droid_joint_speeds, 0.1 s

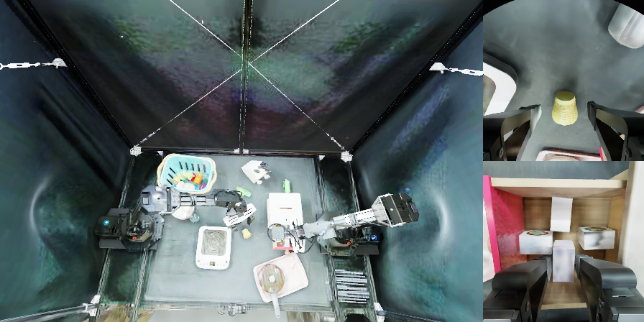R joints 10 -17 53 -6 46 13, -24 -237 64, 7 13 -99, 100 2 7, 21. L joints 10 29 -1 -21 60 -103, 13 -18 50, -29 -13 -95, 52 -85 -4, 53. Camera -208 12 1220, 44 -1 -90, 2 -100 2

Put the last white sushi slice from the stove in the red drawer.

[0.00, 0.03, 0.00, 0.01, -0.02, -0.01, 1.00, 0.02, -0.02, 0.03, 0.00, -0.01, 0.02, 0.11]
